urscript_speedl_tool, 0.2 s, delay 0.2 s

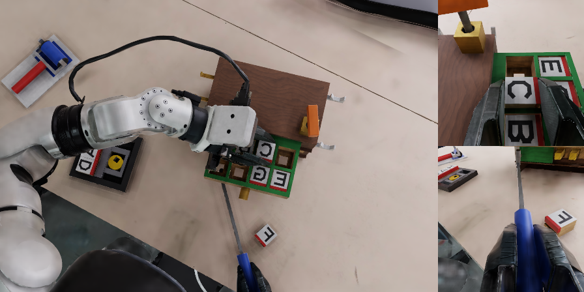R 42 784 -40, -28 24 93, 96 11 26, 16. L 66 713 133, 86 46 -22, -24 -2 -97, 27. Camera 832, 0 98 19, 100 0 0

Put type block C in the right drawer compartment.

speedl(in_tool([0.000, 0.000, 0.000, 0.00, 0.00, 0.00]), a=5) # right
rq_move(255) # right
speedl(in_tool([0.001, 0.000, -0.001, -0.01, 0.00, 0.00]), a=5) # left
rq_move(123) # left
